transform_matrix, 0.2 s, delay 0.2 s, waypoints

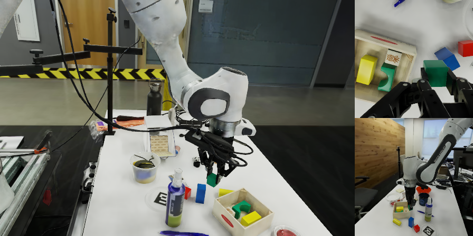R 608 89 130, 0 0 -100, -65 76 0, 29. Camera 354 -507 607, 18 90 -41, 98 -15 9
matrix: -0.763 -0.646 -0.001 0.608 -0.646 0.763 0.005 0.089 -0.003 0.004 -1.000 0.130; gripper: 0.029

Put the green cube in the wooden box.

matrix: -0.863 -0.505 -0.005 0.652 -0.505 0.863 -0.004 0.055 0.007 -0.001 -1.000 0.117; gripper: 0.000
